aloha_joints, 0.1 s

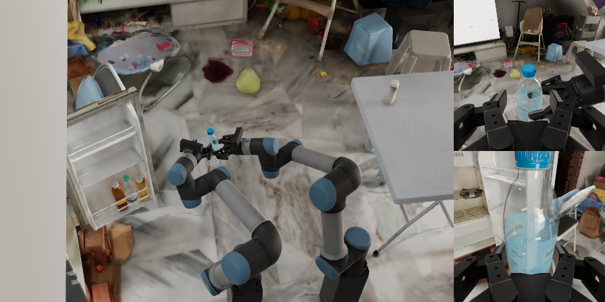R joints -151 -76 104 -184 -59 -15, 470 309 857, 43 83 -36, 89 -45 2, 57. L joints -156 -114 119 -151 -139 27, 392 369 977, 81 -46 -37, -50 -87 0, 57. Camera -1178 539 2800, 64 -11 -76, -17 -98 0
[-2.725, -1.997, 2.075, -2.627, -2.420, 0.473, 0.68, -2.638, -1.324, 1.823, -3.211, -1.025, -0.254, 0.67]

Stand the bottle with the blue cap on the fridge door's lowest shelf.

[-2.725, -1.997, 2.075, -2.627, -2.420, 0.473, 0.68, -2.613, -1.323, 1.829, -3.211, -0.999, -0.268, 0.20]
